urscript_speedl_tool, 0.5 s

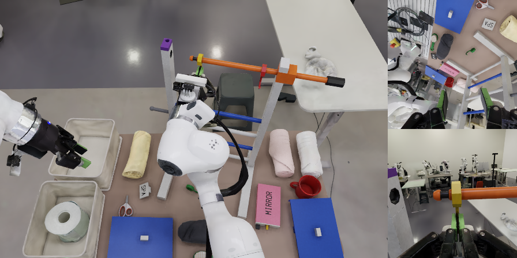R 16 674 655, 23 -1 97, 97 -1 -23, 5. L -311 740 390, 50 87 0, -43 25 86, 55. Camera 1233, 0 84 55, 100 0 0

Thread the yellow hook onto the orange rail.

speedl(in_tool([-0.002, 0.106, 0.001, 0.01, 0.02, 0.00]), a=5) # right
rq_move(254) # right
speedl(in_tool([0.000, 0.000, 0.000, 0.00, 0.00, 0.00]), a=5) # left
rq_move(95) # left
